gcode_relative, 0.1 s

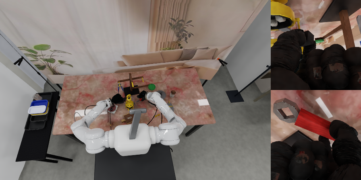R 488 -109 55, -20 33 -92, -91 -41 5, 16, tips 17 -129 196, 10 -162 195, 8 -122 129, 21 -120 123, 32 -118 111. L 463 59 106, -9 -67 -74, 72 -56 42, 12, tips -1 128 185, -5 158 187, -1 122 125, 9 123 120, 18 125 101. Camera -197 -17 1426, 50 -3 -86, -9 -100 -2

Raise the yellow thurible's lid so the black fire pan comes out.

T1 G91 G1 X0.0 Y0.0 Z0.0 A0.0 B0.0 C0.0 S0.0
T2 G91 G1 X-0.1 Y0.0 Z2.4 A0.0 B-0.2 C-0.1 S0.0
